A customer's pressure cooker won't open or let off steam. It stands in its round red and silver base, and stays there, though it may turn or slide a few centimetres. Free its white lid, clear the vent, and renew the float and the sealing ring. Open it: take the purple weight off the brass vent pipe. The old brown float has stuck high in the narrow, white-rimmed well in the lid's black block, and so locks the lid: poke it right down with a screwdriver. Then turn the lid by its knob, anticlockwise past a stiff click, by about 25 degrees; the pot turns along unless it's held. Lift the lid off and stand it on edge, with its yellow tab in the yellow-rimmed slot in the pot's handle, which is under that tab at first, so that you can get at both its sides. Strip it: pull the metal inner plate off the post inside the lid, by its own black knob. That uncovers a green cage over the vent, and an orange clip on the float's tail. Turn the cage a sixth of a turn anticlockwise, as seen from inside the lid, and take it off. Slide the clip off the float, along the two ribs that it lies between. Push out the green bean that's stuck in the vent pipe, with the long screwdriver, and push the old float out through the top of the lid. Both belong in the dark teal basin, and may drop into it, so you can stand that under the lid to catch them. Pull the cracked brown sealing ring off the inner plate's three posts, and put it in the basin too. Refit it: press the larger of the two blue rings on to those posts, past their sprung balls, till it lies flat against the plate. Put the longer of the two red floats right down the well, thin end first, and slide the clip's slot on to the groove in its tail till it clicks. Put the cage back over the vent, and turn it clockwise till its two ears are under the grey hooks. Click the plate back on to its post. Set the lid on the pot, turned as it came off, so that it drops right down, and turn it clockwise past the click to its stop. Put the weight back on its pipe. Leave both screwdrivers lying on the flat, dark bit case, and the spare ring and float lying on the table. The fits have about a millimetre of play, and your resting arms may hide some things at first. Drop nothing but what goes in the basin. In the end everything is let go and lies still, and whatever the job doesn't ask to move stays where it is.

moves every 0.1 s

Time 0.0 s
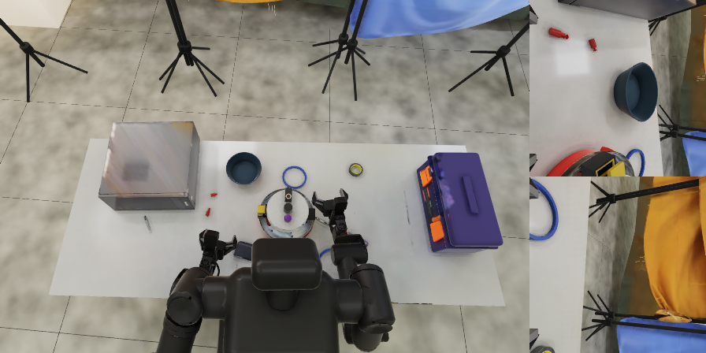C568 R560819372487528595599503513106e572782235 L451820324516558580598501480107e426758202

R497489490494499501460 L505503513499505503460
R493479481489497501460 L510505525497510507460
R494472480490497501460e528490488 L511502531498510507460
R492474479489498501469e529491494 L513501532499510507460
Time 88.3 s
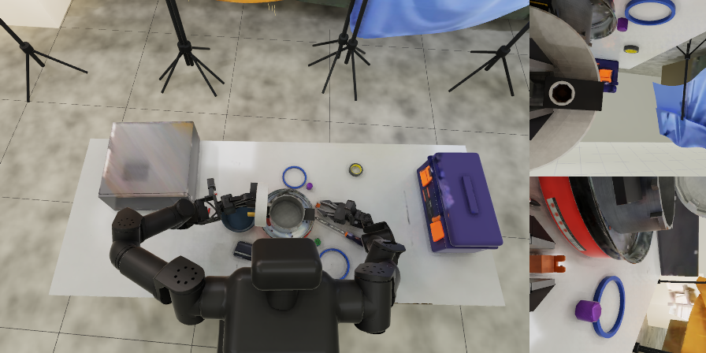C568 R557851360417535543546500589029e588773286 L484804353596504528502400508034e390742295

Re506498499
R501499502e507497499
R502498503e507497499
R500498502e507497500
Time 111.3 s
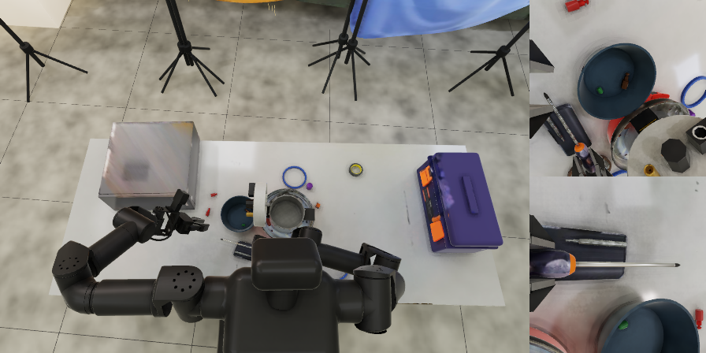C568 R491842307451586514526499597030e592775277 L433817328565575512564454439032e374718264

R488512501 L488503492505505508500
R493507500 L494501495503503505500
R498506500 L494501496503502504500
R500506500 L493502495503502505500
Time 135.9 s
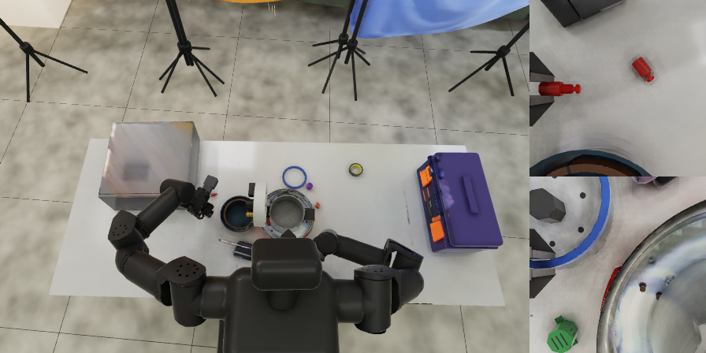C568 R537847301505599514573487567009e606766278 L431843347501600502592500460014e393746295

R501508499500500500514 L518476510501519500490
R501503499500500500507 L519476510501520499490
R499492498499500501505 L518476510501520499490
R498483497498500501500 L519476510501520500490
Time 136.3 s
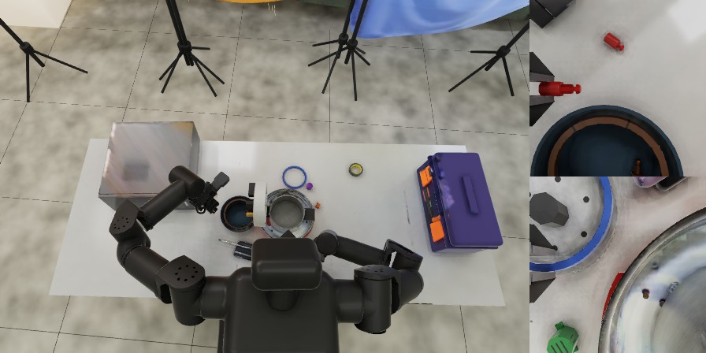C568 R536846300504599512573489567016e605767278 L438834351502600502577500436014e394742300

R491490495493499502500 L519476509501520500490
R484500492488499504500 L519477509501520500490
R489511496492500503500e491502511 L517477509501520500490
R497518502e495501506 L518477508501520500490e503473517
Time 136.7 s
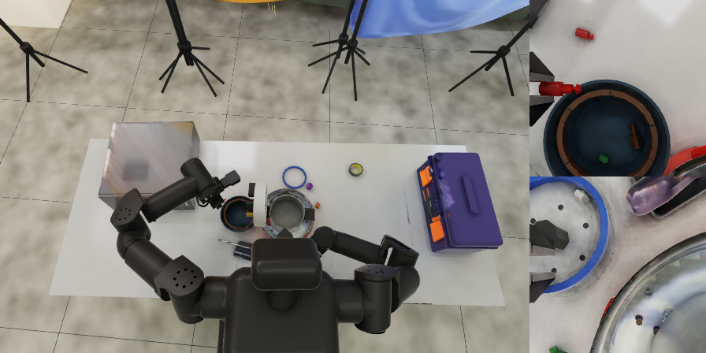C568 R532847297499600500573500569016e603767281 L445825353504600502555499417014e396736306

R502512501500500499519 L517476509501520500490e503471516
R500503500500500500519 L516476509501520500490
R500501501494500506513 L516477508501519500490
R501502501488500511500 L517477508501520501490
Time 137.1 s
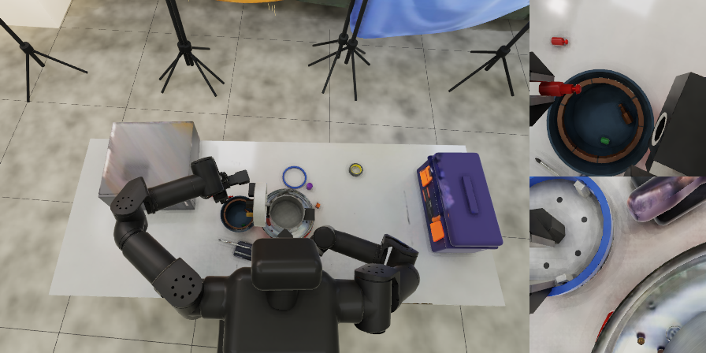C568 R530850295492599493572511569032e604766282 L452816356505600501530500405014e398725311

R507503507488500512500 L517476508501520501490
R505502507488501512500 L517476508501520500490
R505501506494501506484 L515478508501519500490
R505501506500501501483 L513480507501517500490
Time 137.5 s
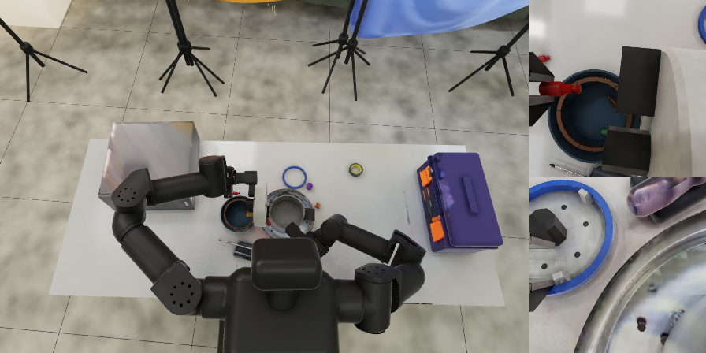C568 R531850297479596480569529566025e607763284 L459807359506600500502500400014e400717315

R502500502500500500488 L510485505501512500490
R502493502502500498500 L504493503501505501490
R501488502504500496500
R500487501504500497500
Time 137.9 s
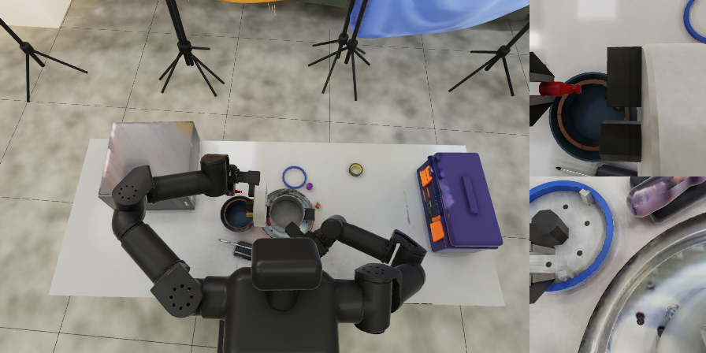C568 R532848297482597484570524567018e607763284 L461804360505600501495501400014e401714316

R501490500502500498500
R501492501502500498500
R501493502503500498500
R501493502502500498500
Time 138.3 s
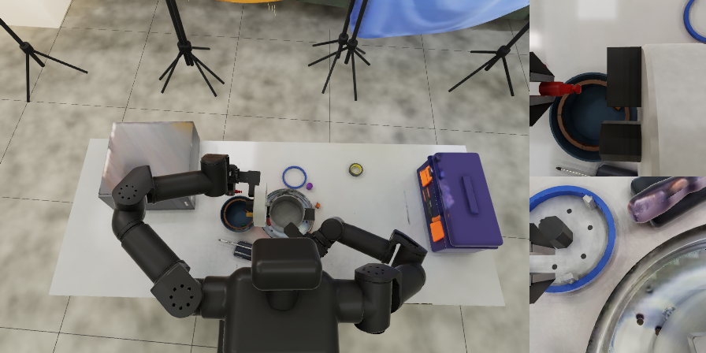C568 R532844297485598486571520567018e607763284 L461804360505600501495501400014e401714316

R501493501502500498500
R501494501502500498500
R500496500
hold
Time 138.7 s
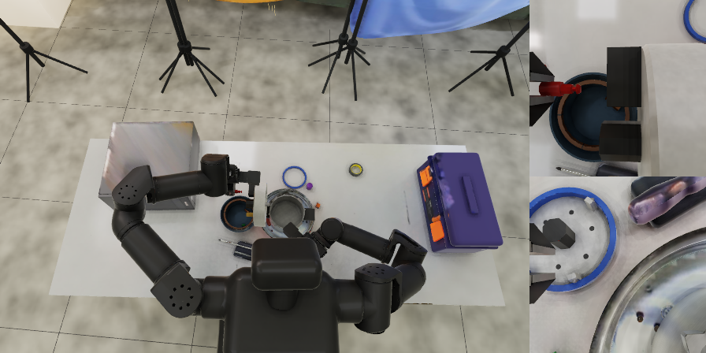C568 R532843297487598488571518568018e607763284 L461804360505600501495501400014e401714316

hold
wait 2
R501499501506500495500 L512500499
R502498502512500490500 L524500499500500499490
R506498506511498497500 L527500499
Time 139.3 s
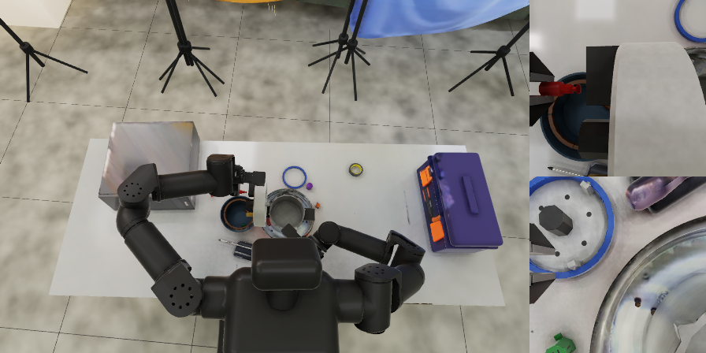C568 R533842299495600499572504569018e608762283 L467804360505600501494501400014e404714319

R513499514510496504500 L521500500
R525500526511497507516 L514500500
R524499527509497510516 L509500500
R522499522507497508511 L505501500
